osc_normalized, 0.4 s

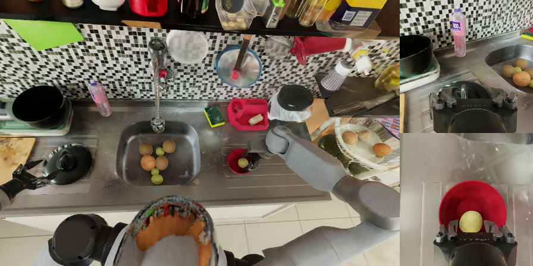R 465 -218 128, 4 20 -98, 95 29 10, 55. L 202 536 236, 83 -17 -53, -20 -98 0, 83. Camera -2 -3 1113, 50 2 -87, 23 -97 11

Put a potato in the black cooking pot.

[-0.004, -0.001, 0.066, 0.006, 0.002, -0.003, -0.11, 0.063, -0.056, -0.033, 0.028, 0.002, -0.072, -0.65]
